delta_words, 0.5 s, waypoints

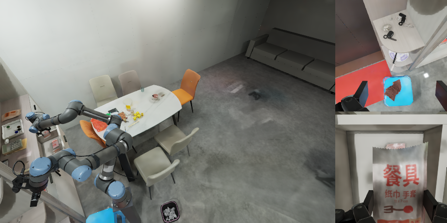R -1393 1465 1120, 0 100 0, 79 0 61, 68. L -721 949 296, -47 87 -15, -27 2 96, 88. Camera 1470, 0 70 71, 100 0 0

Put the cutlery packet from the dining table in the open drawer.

R left 2 down 150 near 1 tipaway 0 close 25 L right 0
